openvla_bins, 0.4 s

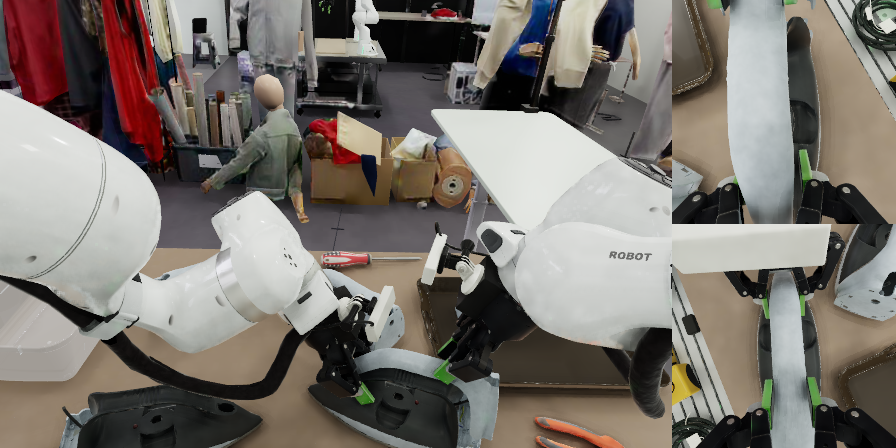R 152 191 630, -41 69 59, 32 -50 80, 34. L 51 245 702, 54 79 29, -31 51 -80, 46. Camera 625, 4 -86 -51

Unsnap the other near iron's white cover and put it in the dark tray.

129 127 127 128 128 128 1 130 122 126 128 128 128 130
